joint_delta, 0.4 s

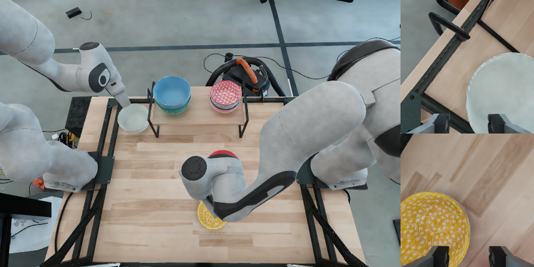R joints 9 27 5 -123 7 147 14, -120 5 113, -10 -8 -99, 81 58 -12, 37. L joints 29 2 30 -161 -20 158 90, 314 377 129, -11 -7 -99, -81 -58 13, 36. Camera -244 2 920, 43 1 -90, -1 -100 -2

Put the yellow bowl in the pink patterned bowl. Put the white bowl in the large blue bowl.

R505541502503502538501502 L500579454520327536622503
